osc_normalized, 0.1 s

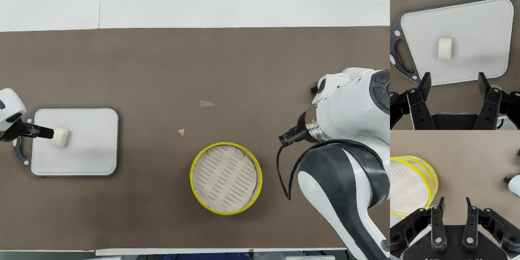R 504 -234 241, -8 3 -100, 42 -90 -6, 42. L 529 472 181, -4 -2 -100, -16 -99 3, 71. Camera 457 11 896, 10 1 -99, -2 -100 -2

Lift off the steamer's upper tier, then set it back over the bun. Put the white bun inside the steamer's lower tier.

[-0.016, 0.036, -0.023, 0.007, 0.001, 0.027, 0.05, 0.000, 0.011, -0.039, 0.001, -0.002, -0.005, -0.62]
